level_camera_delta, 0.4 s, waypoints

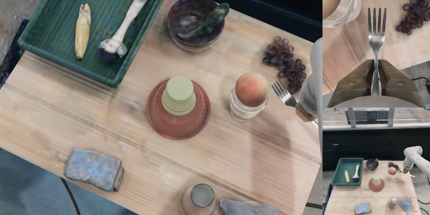R 326 1001 323, 0 100 0, 73 0 68, 7. Camera 1101, 0 95 32, 100 0 0

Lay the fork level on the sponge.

R490400498500499500493
